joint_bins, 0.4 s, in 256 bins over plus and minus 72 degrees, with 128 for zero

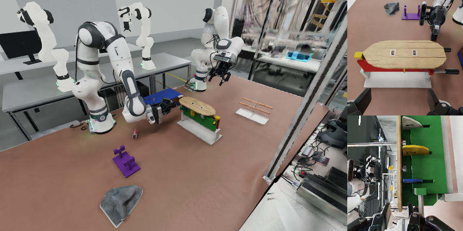R joints 41 12 -8 -159 137 94 -83, 304 -98 193, 19 98 1, 0 1 -100, 29. L joints -69 -17 37 -141 -47 146 91, 418 177 310, 5 -69 -72, -100 -7 0, 85. Camera 1050 -716 775, -63 52 -58, 64 77 0

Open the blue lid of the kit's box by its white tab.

128 128 128 128 128 128 128 90 128 128 128 128 128 128 128 254
